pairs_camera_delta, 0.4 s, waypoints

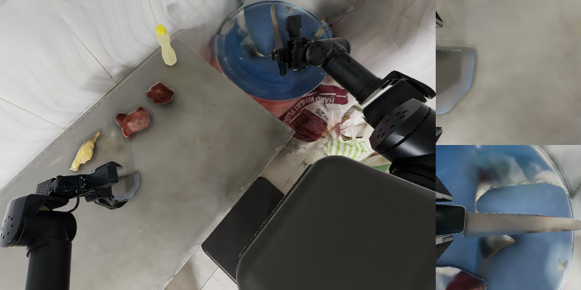R 267 -380 958, -7 -33 94, 99 -13 2, 41. L -304 129 733, 45 11 89, 25 94 -24, 101. Camera 763, 0 -25 -97

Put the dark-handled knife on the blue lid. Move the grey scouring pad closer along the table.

R: position x=+11 y=-16 z=+35 rotation rx=-0.1 ry=+0.4 rz=+3.3 grip=-21 | L: position x=+4 y=+3 z=+9 rotation rx=-0.2 ry=-0.1 rz=+0.0 grip=+1
